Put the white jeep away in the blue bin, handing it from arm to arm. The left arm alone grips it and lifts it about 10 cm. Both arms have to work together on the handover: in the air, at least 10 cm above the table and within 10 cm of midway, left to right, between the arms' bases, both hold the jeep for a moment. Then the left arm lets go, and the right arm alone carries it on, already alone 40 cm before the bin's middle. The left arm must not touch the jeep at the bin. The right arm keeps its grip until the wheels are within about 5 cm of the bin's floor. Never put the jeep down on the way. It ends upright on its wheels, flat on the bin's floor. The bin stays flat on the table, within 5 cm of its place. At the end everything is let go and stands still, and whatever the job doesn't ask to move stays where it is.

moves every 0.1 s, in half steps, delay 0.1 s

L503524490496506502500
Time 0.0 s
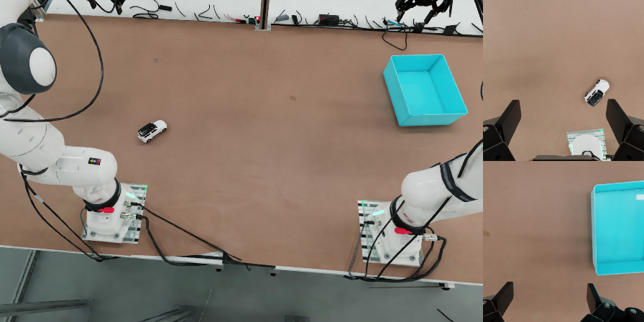C566 R633669450499600495600501493088e636605336 L381670464495600496597504476088e377604347

L505550480494510502500
L512598461486522507500
L515634449482534509500
L517658439479542513500
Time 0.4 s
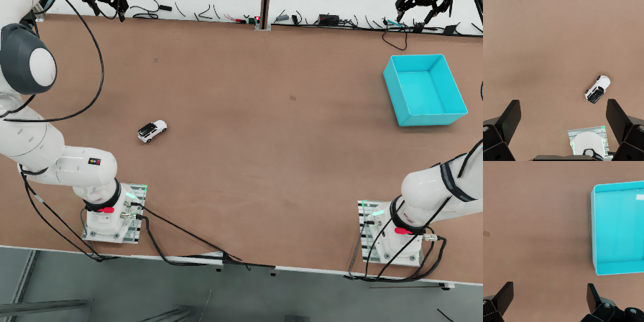C566 R633669450499600495600501493088e636605336 L382678461494599491596503471088e377604347

L515666435477548515500
L513666433475550515500
L511662435475552515500
L509658435475550515500
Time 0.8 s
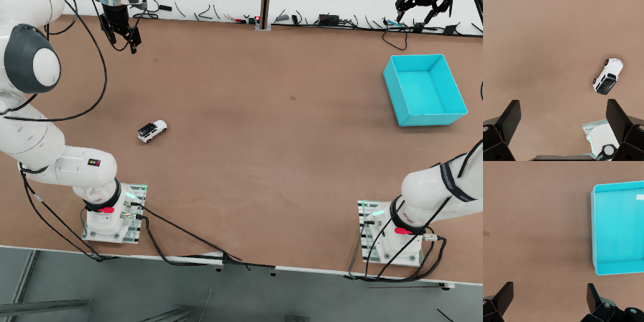C566 R633669450499600495600501493088e636605336 L386703451485597480587503451088e379604350

L509658437477550515500
L507642446481544513500
L506628452483538511500
L502600464488528507500
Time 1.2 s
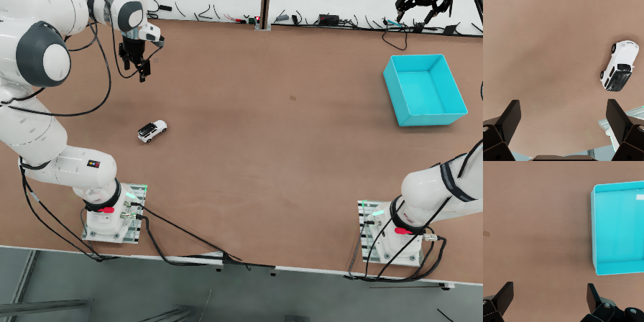C566 R633669450499600495600501493088e636605336 L389728441474592472574501433088e381607357

L501578472494518504500
L497552484498512502500
L495532488502510502500
L494514496502508504500
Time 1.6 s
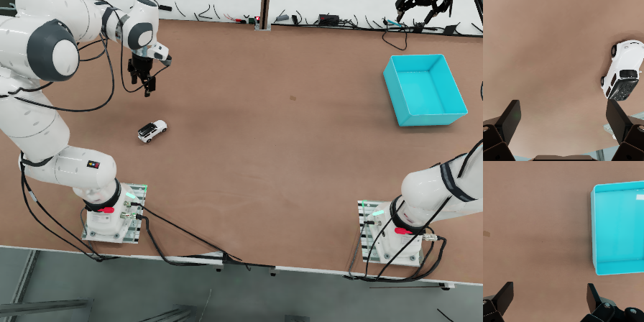C566 R633669450499600495600501493088e636605336 L390741436471591469569498428088e383609362

L494504498504506504500
L494498502504506504500
L494498502504506502500
L494498500502506502500
L494498500502506502500
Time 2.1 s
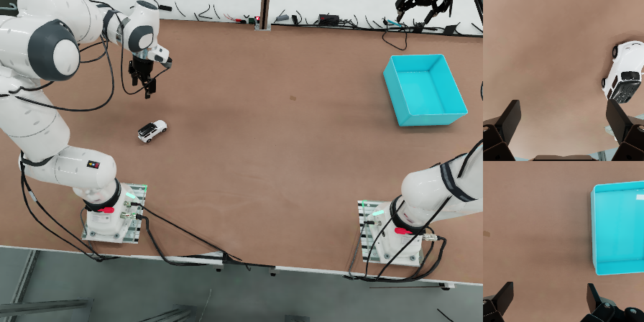C566 R633669450499600495600501493088e636605336 L390742436470591470568498427088e383609363

L496498498
hold
L498496498
L498496498
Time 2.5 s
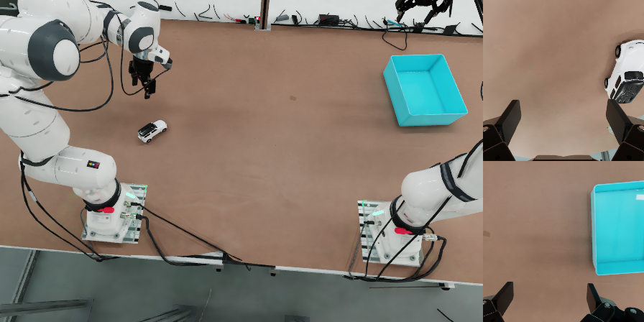C566 R633669450499600495600501493088e636605336 L389743436469590471567499426088e383609363

L498494498
L498494498
L498496498
hold
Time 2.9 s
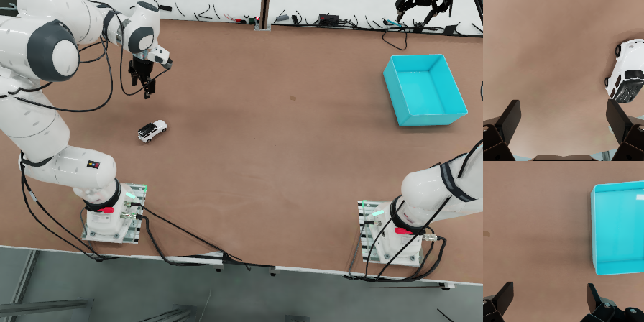C566 R633669450499600495600501493088e636605336 L389742436469591471567499426088e383609362

hold
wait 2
L517506485
L532510468
L559514443
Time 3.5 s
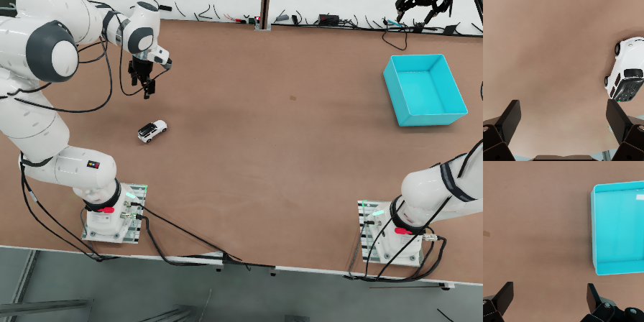C566 R633669450499600495600501493088e636605336 L390742435469590471566499425088e383609361

L582516420
L598516407502494500500
L603516399502492498500
L588512414502490498500
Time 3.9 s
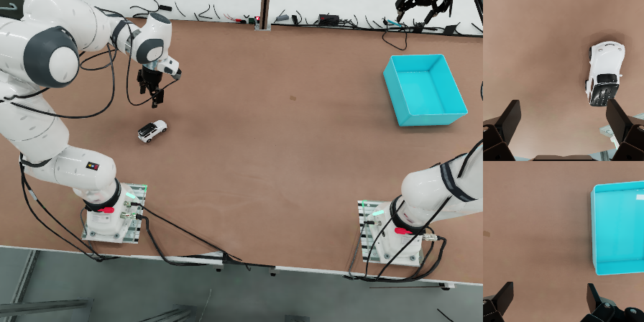C566 R633669450499600495600501493088e636605336 L400745425466590472564500423088e385608358

L569510431502490496500
L540516452500490496500
L518524469500488496500
L501546472500488496500
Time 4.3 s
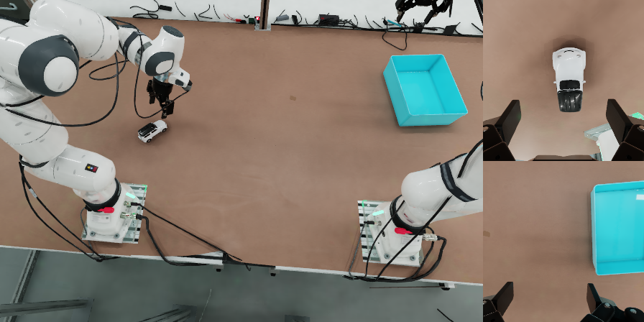C566 R633669450499600495600501493088e636605336 L408747416466590473563501422088e387607355

L493564470500488496500
L484580469498488496500
L479590471498490498500
L479586479498490500500
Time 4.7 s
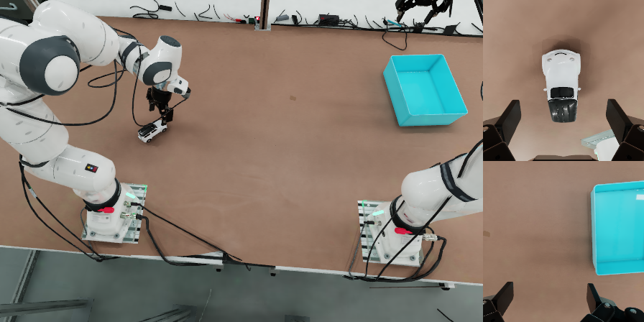C566 R633669450499600495600501493088e636605336 L406755411468591473564500423088e387607356

L479576485498492502500
L486558493500492502500
L490542498500492502500
L494526504500492502500
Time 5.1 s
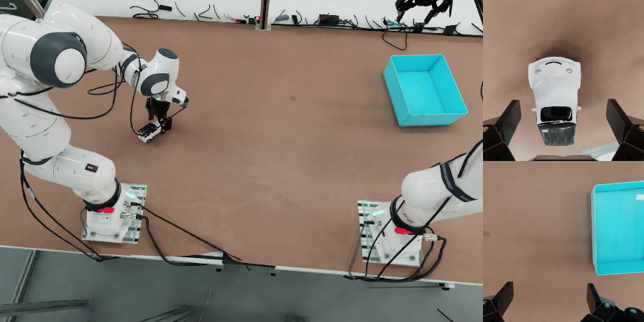C566 R633669450499600495600501493088e636605336 L404765407469591472565499424088e388609361

L494516506502494502500
L496510508502494502500
L496510508502494504500
L496510506502494504500
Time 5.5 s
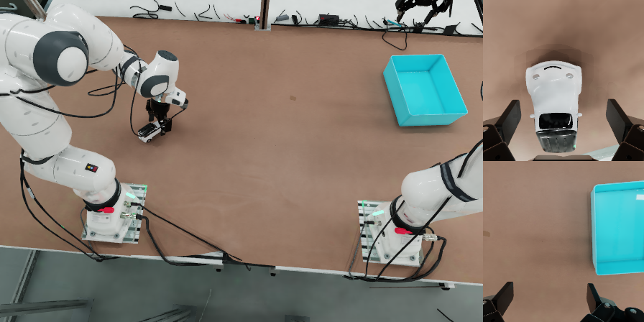C566 R633669450499600495600501493088e636605336 L403766407469591472565498424088e388610363

L496510506502492504500
L498510506500494502500
L498508506
L500506506
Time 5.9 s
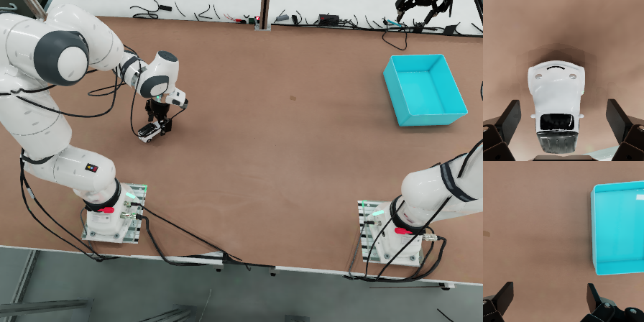C566 R633669450499600495600501493088e636605336 L403767407469591472566500425088e388610363

L502502508
L504500506
L502498504
hold
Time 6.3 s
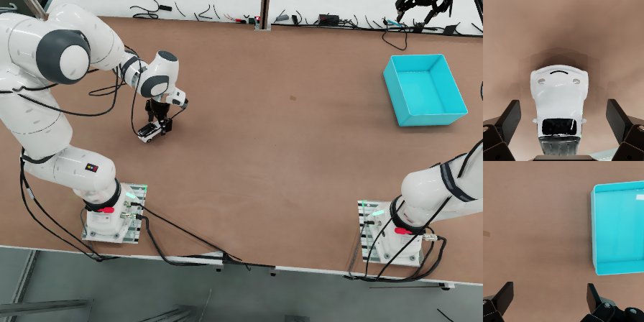C566 R633669450499600495600501493088e636605336 L403767408469591472567500426088e388611364

hold
hold
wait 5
L500498498500500500460
L500498498500500500460
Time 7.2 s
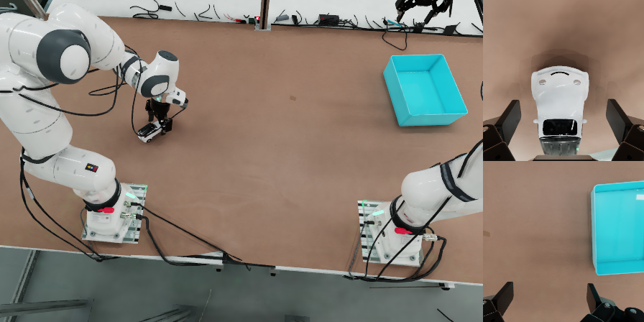C566 R633669450499600495600501493088e636605336 L403767408469591471567500426088e388611365

L500498500500500500460
L500498500500500500460
L500498500500500500460
L500498498500500500460
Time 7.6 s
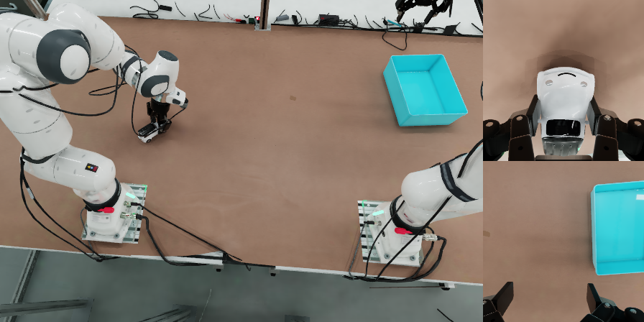C566 R633669450499600495600501493088e636605336 L403767408469591471567500426051e388611365

L500498498500500500460
L500498498500500500460
hold
hold
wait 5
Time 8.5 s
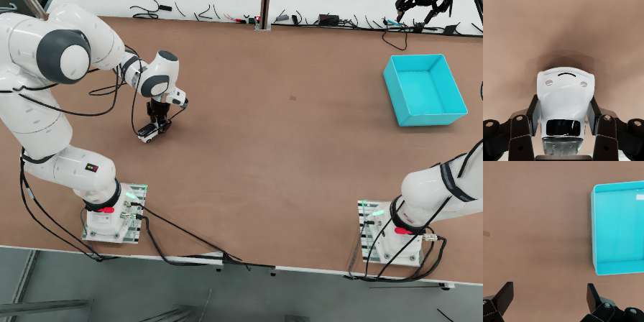C566 R633669450499600495600501493088e636605336 L403767408469591471567500426051e388611365

hold
L502472500
L502446500
L504398500500488500490
